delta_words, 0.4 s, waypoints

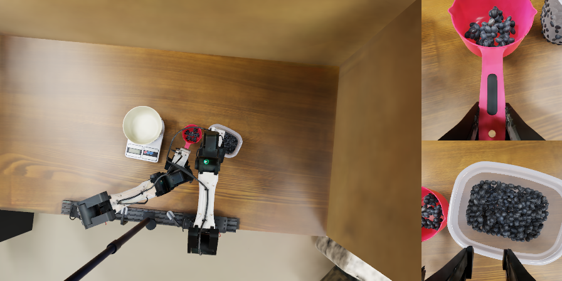R 15 1220 66, 12 94 32, 97 -4 -26, 25. L -123 1303 28, 24 75 62, 93 1 -37, 20. Camera 1342, 0 100 7, 100 0 0

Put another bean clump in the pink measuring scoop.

R right 45 up 3 near 20 tipaway 1 ccw 2 tipright 7 open 1 L close 20
